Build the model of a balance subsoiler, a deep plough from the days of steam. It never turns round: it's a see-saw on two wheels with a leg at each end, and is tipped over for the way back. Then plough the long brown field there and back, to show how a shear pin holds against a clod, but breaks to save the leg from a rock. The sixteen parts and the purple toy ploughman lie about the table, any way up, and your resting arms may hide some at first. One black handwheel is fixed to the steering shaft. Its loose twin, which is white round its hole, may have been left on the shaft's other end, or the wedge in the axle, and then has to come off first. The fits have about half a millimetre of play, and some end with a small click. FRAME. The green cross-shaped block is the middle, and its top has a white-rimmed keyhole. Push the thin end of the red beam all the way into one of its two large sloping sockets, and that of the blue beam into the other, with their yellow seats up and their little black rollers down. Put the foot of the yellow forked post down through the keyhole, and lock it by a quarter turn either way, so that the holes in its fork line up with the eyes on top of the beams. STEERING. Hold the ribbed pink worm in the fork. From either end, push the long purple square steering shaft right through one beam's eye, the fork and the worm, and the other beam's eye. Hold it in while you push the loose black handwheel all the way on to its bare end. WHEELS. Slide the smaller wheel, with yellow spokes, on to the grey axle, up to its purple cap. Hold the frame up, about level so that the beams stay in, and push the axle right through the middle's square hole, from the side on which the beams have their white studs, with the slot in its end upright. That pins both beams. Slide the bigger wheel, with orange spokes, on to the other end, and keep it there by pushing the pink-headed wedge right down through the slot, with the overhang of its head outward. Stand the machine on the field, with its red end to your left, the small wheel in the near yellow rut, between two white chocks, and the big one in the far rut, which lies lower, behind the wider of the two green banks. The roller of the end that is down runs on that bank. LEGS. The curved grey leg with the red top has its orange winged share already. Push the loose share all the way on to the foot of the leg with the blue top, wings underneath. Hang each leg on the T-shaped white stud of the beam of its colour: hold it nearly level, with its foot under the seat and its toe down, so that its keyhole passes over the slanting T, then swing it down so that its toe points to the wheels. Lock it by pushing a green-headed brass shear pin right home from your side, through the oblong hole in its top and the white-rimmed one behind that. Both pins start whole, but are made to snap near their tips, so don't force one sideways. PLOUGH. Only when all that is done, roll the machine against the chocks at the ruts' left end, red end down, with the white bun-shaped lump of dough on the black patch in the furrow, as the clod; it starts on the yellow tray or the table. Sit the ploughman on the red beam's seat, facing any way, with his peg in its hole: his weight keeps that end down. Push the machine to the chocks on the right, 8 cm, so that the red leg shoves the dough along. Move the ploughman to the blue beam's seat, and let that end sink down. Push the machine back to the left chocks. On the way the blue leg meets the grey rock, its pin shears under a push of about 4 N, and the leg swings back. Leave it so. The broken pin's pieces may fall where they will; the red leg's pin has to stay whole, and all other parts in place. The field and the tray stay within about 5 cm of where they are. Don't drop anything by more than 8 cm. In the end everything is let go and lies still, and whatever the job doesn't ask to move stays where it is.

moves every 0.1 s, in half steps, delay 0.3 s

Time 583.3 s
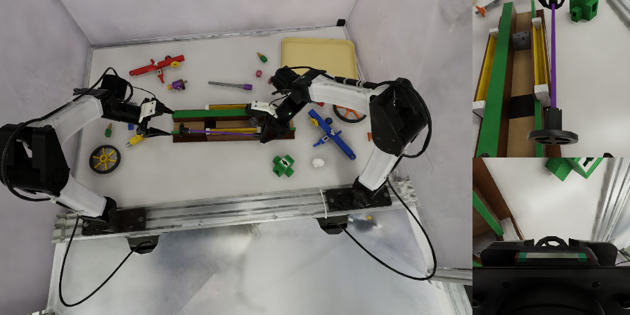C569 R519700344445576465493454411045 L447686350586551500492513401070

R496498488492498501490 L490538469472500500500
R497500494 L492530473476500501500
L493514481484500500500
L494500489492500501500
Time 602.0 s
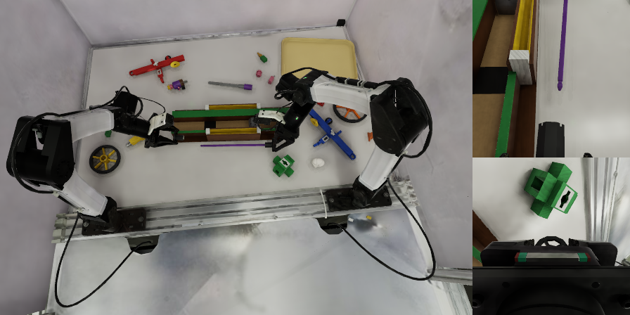C569 R529703336458579455484445418045 L448704346583555497499497400045

R489494506501500506490 L500490516503486492490
R492496503 L500494514501482496490
L498490516502480498490
L497480523504482503490
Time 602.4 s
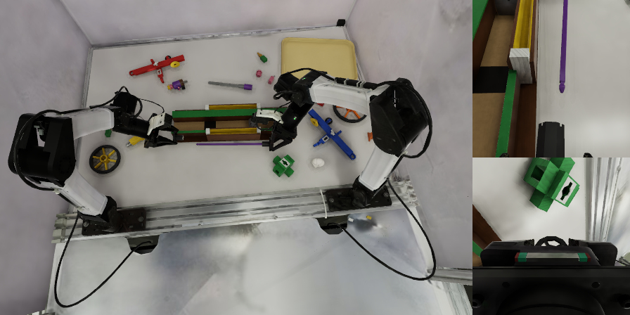C569 R526702337454577456487445417045 L447704346585553498499497400045

R504502497 L497474525507484507490
R504502497 L497478523505494507490
R504502497 L496486519503500508490
R504502497 L494490517503500508490
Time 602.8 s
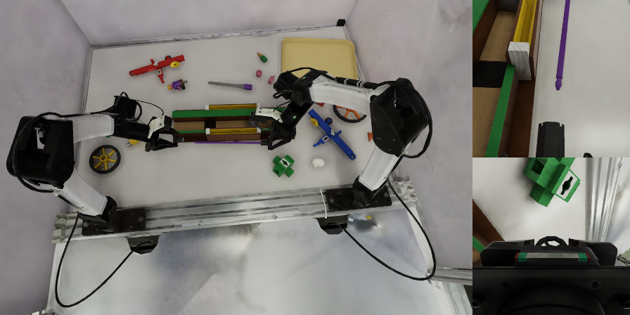C569 R526701337453577457487446417045 L447705345586552501504496400045

R504502497 L496492519503500508490
R504502499 L496496515501498508490
R504502499 L496496515501498508490
R504502497 L496496517501496506490
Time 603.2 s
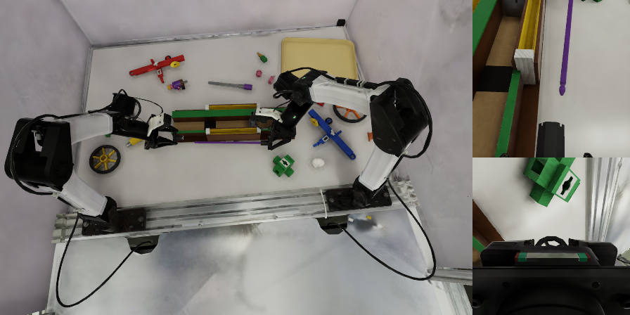C569 R526701337453577457487446417045 L447703346585552502503497400045

R502502500 L496498517501496506490
L497502510
L499504504
hold
